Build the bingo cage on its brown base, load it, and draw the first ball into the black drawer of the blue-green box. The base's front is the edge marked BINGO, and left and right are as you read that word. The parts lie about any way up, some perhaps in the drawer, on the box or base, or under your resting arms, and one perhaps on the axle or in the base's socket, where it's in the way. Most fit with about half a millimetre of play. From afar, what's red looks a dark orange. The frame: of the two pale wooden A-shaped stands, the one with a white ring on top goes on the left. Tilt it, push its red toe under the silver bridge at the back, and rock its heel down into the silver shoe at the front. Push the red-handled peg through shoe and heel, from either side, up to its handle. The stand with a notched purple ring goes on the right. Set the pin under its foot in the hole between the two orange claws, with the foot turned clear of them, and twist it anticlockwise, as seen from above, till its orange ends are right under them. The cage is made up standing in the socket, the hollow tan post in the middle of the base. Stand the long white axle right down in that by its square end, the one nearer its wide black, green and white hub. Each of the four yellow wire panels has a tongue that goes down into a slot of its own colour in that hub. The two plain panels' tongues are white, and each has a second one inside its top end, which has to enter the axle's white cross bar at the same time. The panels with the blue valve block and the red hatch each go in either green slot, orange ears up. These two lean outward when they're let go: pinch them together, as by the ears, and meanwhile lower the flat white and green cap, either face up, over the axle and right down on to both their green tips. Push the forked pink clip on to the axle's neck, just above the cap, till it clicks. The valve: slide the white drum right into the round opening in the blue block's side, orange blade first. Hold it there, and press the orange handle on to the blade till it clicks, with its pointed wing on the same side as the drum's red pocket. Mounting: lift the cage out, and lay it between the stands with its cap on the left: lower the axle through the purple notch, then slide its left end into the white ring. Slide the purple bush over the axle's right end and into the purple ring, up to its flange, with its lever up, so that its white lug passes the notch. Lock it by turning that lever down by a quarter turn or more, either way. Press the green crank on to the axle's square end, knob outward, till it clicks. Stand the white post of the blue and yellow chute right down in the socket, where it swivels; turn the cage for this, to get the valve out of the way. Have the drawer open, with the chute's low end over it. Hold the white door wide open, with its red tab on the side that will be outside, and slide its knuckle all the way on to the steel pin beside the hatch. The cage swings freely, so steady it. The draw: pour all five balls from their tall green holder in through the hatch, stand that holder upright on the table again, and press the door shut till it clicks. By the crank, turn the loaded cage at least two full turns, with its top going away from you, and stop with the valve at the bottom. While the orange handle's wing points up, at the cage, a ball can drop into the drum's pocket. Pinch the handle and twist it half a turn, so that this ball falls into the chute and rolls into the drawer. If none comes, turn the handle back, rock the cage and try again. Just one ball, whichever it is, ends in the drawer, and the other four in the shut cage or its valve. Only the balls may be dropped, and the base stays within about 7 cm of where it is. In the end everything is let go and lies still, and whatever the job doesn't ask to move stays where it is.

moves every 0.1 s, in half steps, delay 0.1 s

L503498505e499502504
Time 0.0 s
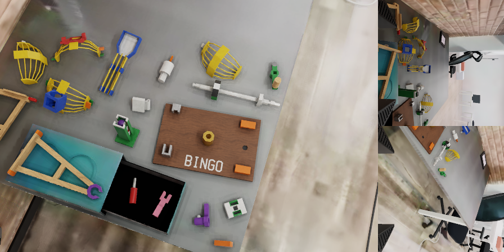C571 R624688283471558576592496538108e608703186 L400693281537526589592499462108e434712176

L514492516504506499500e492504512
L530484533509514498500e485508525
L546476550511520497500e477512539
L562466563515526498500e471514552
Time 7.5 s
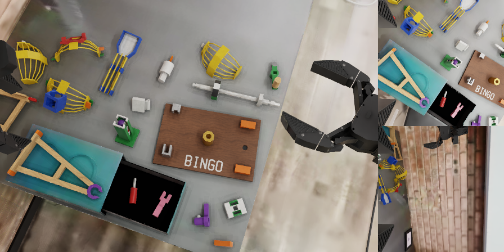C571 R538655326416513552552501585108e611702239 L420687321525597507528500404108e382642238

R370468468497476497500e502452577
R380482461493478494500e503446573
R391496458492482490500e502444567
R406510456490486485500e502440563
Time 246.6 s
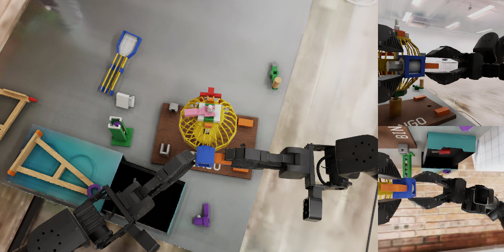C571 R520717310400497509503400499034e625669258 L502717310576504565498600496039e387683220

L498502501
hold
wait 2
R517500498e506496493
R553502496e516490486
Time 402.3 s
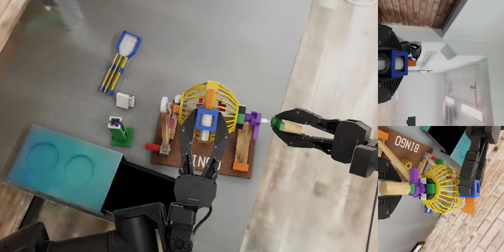C571 R548701325419543540515448584022e635682218 L510682324517471594598500483040e413704244

R496500501
R496498501
R493498502
R493498502
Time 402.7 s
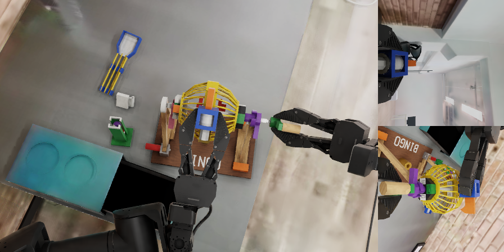C571 R547701325419543540515449585022e635682218 L510682324517471594599500483040e413704244

R494498500
hold
hold
hold
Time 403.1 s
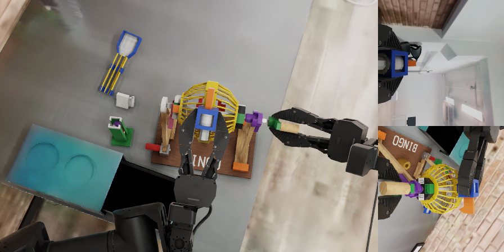C571 R546701325419543540515449585022e635682219 L510682324517471594599500483040e413704244

hold
R496500501
R493500502
R491500502
R493500502
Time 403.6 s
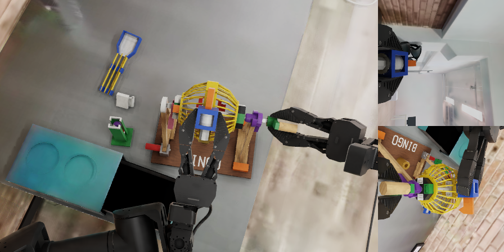C571 R545701325419543540515449585022e635682219 L510682324517471594599500483040e413704244

R494500500
R494500500
R494500500
R496500501
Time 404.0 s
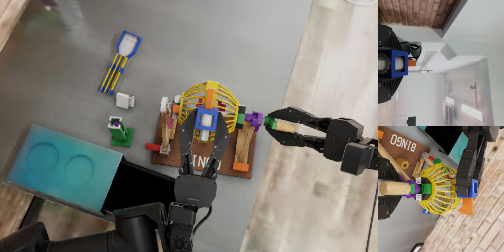C571 R544701326419543540515449585022e635682220 L510682324517471594599500483040e413704244

R494500500
R494500500
R494500500
R494500500
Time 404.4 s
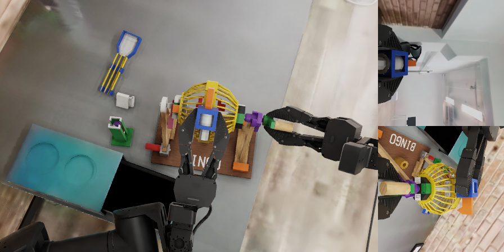C571 R543701326419543540515449585022e635682221 L510682324516471594599501483040e413704244

R494500500
R496500501
R496500501
R496500501
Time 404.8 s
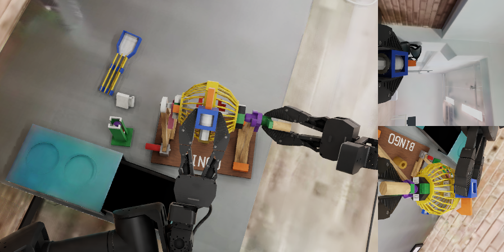C571 R542701326419543540514449585022e635683221 L510682324517471594599501483040e413704244

R494500500
R494500500
R494500498
R496500499
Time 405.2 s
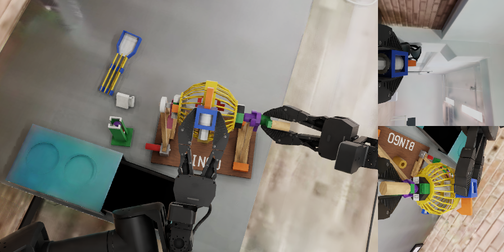C571 R542701326419543540514449585022e634683222 L510682324516471594599500483040e413704244

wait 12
R500500500
R500500500499498502523
R498500499499498502523
R498500499500500500520
R500500500500500500508 L496500501
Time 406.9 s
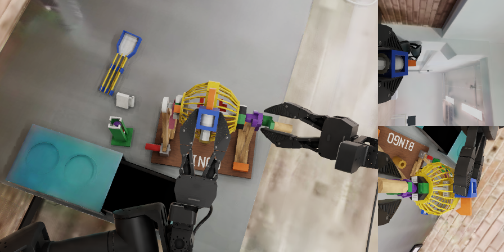C571 R541701326419543540514449585039e634683222 L511682323517471594598500482040e413704244

L496500501
hold
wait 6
R507496496e502498494
R526486488e506494479
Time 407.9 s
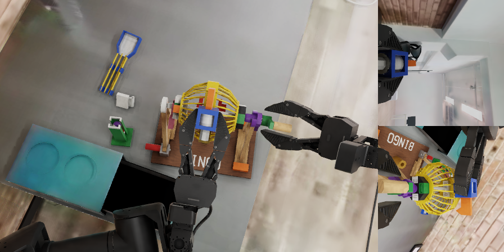C571 R542701326419543540514449585043e634683221 L510682323517471594598500483040e413704244

R545476479e512486464
R557472474e515480454
R553476473e514478456
R536484481e510484470
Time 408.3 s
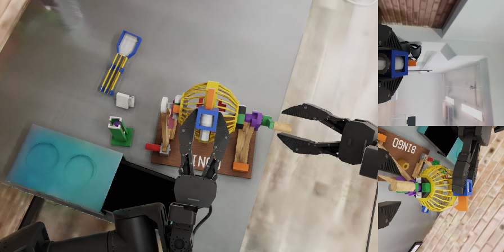C571 R550696322419543540514448585043e636681216 L510682323517471594598500483040e413704244

R515494490e504492486
R503500497
hold
hold
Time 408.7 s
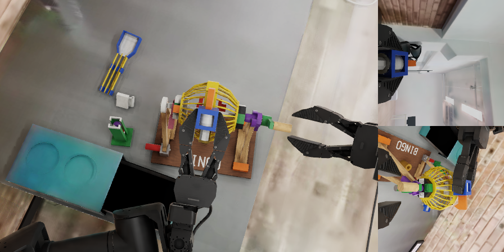C571 R554694321419543540514449585043e637680212 L510682323517471594598500483040e413704244

hold
R503490490500494508500e493514496
R509472474501484525500e476544489
R519468476502484530500e468552489
R516484494502494517500e481528495
R505494504
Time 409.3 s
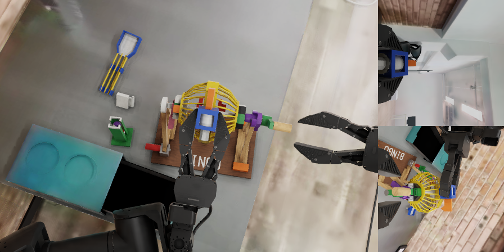C571 R555690316410531532513450586043e633685211 L510682323517471594598500483040e413704244

hold
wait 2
R495500505
R488502507
R486504506
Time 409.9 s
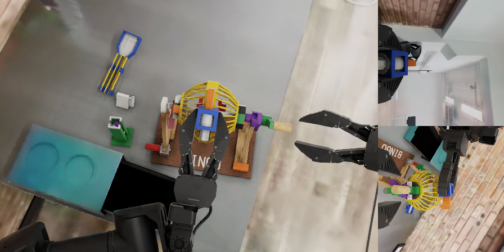C571 R555690316410529532514450585043e633686211 L510682323517471594598500483040e413704244

R486506506
R488504505
R490504506
R490504506
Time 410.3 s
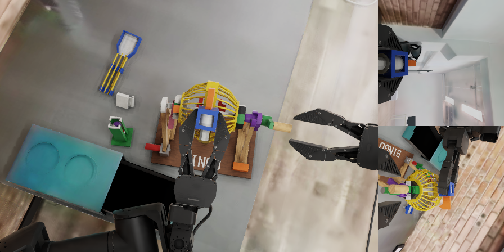C571 R552691317410529532514450586043e633687213 L510682323517471594598500483040e413704244

R491504504
R491504504
R491502504
R491502502
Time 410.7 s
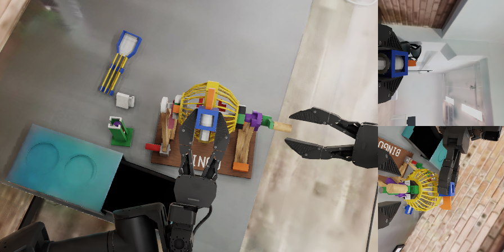C571 R551691318410529532514450586043e632687214 L510682323517471594598500483040e413704244

R496502501
R495502503
R495502503
R495502503
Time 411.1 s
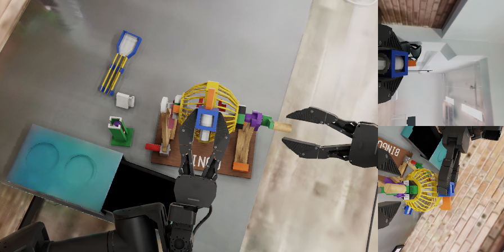C571 R549691319410529532514450586043e632687215 L510682323517471594598500483040e413704244

R495502503
R495502503
R496502501
R496502501
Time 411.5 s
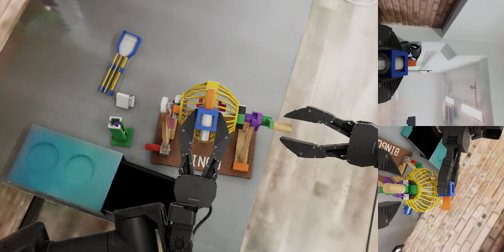C571 R548692319410529532514450586043e632687215 L510682323517471594598500483040e413704244

R495502503
R495502503
R495502503
R496502501
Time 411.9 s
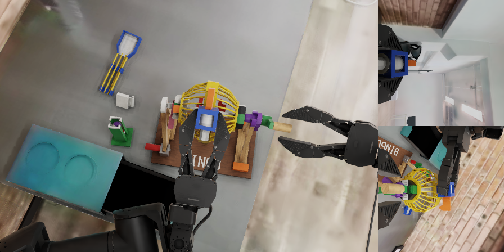C571 R547692319410529532514450586043e632687216 L510682323517471594598500483040e413704244

R496502501
R496502501
hold
hold
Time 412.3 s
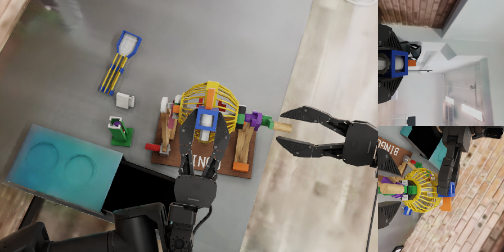C571 R547692319410530532514450586043e632688216 L510682323517471594598500483040e413704244

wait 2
R499500502500500500495
R499500502500500500495
R500500500500500500490
R502502501500500500490
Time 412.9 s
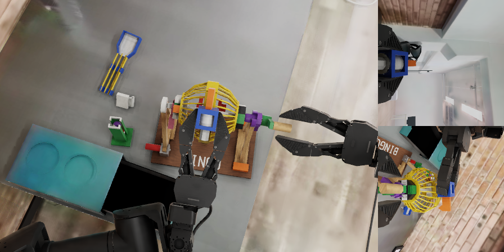C571 R546692320410530532513450585039e632688216 L510682323517471594598500483040e413704244

R502502501500500500490
R502502501500500500490
R500500500500500500490
R500500500500500500490
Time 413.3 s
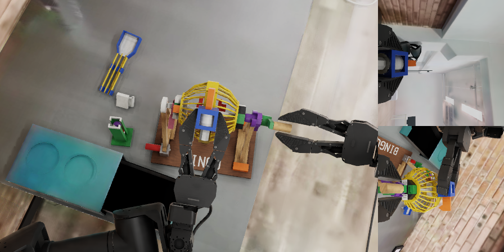C571 R547692320410529532514450585026e632688216 L510682323517471594598500483040e413704244

R500502500500500500490
R500502500500500500490
R500500500500500500491
R502500501500500500492
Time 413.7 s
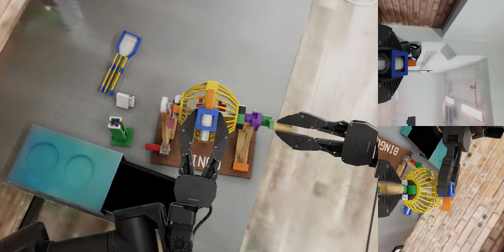C571 R546693320410529532514450585017e632688216 L510682323517471594598500483040e413704244

R502500501500500500495
R500500500500500500495
R500500500500500500505
hold
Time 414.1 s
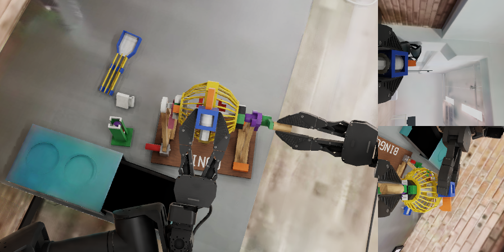C571 R546693320410529532514450585017e632688216 L510682323517471594598500483040e413704244

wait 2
L500500500500500500523
L500500500500500500523
L500500500500500500520
L502504501498500499509
L502504501
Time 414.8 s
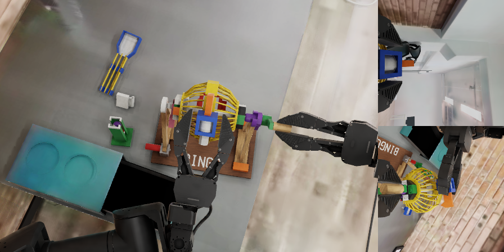C571 R546693320410530532514450586017e632688216 L510681323517471594598500483060e413704244

hold
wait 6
L496512470e492502485
L486528415e476504458
L486534401e472504451
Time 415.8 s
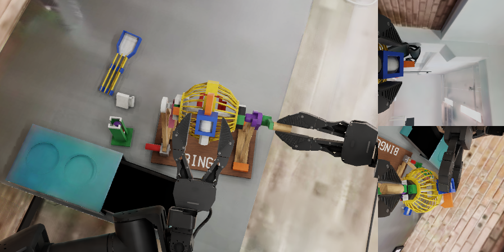C571 R546693320410530532514450586017e632688216 L509682319515470594599500484061e413704243

L494522445e485502473
L500506485
hold
hold
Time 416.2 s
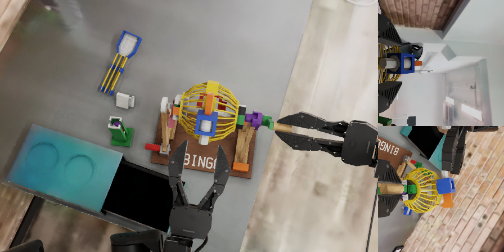C571 R546693320410530532514450586017e632688216 L508686309516472594599500483061e410704238

hold
L499494502504502501500e495496503
L501480511513506506500e491486512
L506462522524510511500e482472526
L506442531535514518500e475460537
L507426535545520525500e467446543
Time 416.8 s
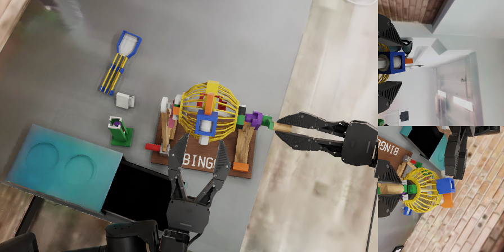C571 R546693320410530532514450586017e632688216 L509680312524461589597507477061e407700241

L505416535554522531500e463432544
L500412531560522539500e461420543
L493414527562522548500e457410536
L483422524563520557500e455402527
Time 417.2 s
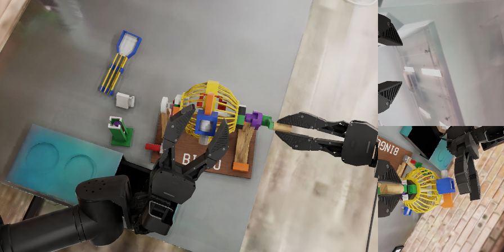C571 R546693320410530532514450586017e632688216 L511664317550441563586541470061e400686249

L469434523564516563500e456398515
L449450526562510569500e458398501
L428464530557502574500e459402485
L403470538550494574500e460410470
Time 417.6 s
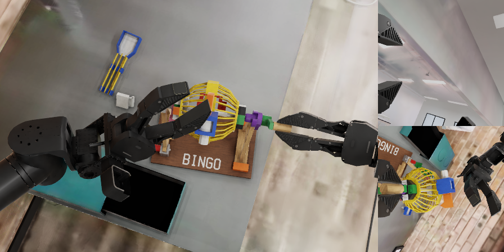C571 R546693320410530532514450586017e632688216 L504653320583453530551585489061e391667251

L383474542544486572500e465420461
L366474544540480567500e470432457
L355472539533476561500e475446454
L354474533525474552500e479458455
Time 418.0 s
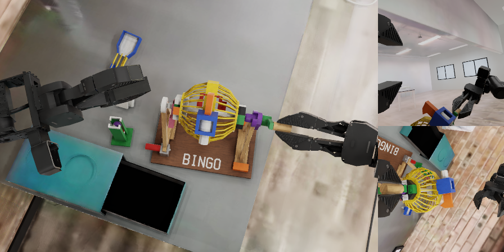C571 R546693320410530532514450586017e632688216 L480651327595494530501598519061e384651243

L363472525519476543500e484468458
L381476517516478533500e489478466
L408482510510482524500e491486473
L445488504505490512500e496492484
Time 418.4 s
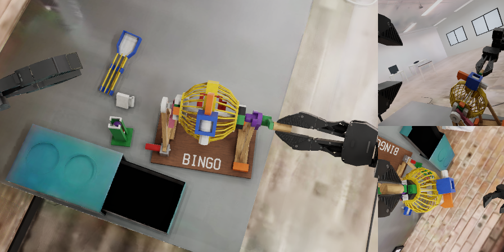C571 R546693320410530532514450586017e632688216 L454647332588516545468590529061e381645236

L479494502503496505500e499498496
L496500501
hold
hold
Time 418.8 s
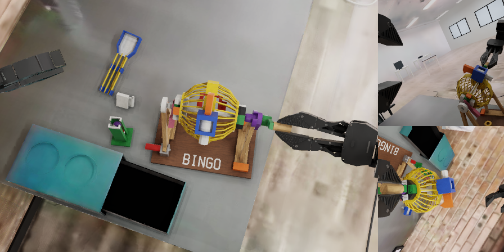C571 R546693320410530532514450586017e632688216 L449646332586519548464589529061e381644234

hold
L498508506e499500502
L496528522498496506500e502502507
L492556545496490514500e504504516
L488582567495484517500e508506523
